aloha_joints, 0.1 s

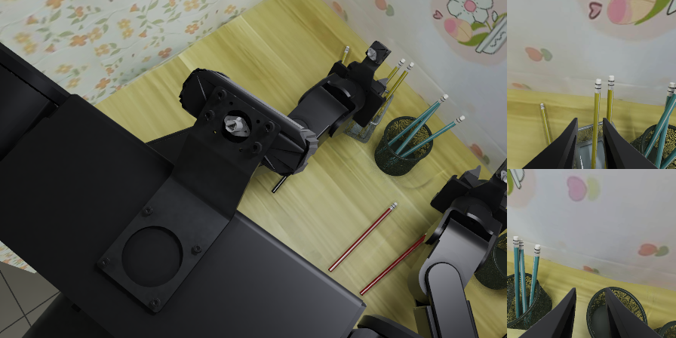R joints -2 36 38 -115 -26 -44 29, 520 -228 170, 91 0 -43, 0 -100 0, 29. L joints 10 1 -36 92 0 27 -39, 585 6 149, 88 -15 -45, -16 -99 0, 25. Torso joints 40. Base. Camera 97 -88 908, 28 21 -94, 60 -80 0
[0.179, 0.014, -0.637, 1.610, -0.003, 0.474, -0.680, 0.25, -0.039, 0.620, 0.660, -2.008, -0.459, -0.769, 0.506, 0.29, 0.040, 0.000, 0.000, 0.000]

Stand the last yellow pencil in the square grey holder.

[0.209, 0.027, -0.598, 1.589, -0.023, 0.514, -0.748, 0.26, -0.039, 0.620, 0.660, -2.008, -0.459, -0.769, 0.506, 0.30, 0.040, 0.000, 0.000, 0.000]
